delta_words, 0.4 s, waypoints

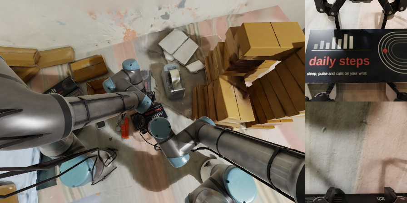R -21 759 150, -12 97 21, -92 -2 -40, 87. L -68 766 262, 16 90 -40, -92 -1 -40, 87. Camera 761, -3 93 37, 100 3 0

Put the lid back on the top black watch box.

R right 3 up 24 near 6 tipaway 0 close 3 L left 3 up 19 away 7 tipnear 1 close 3
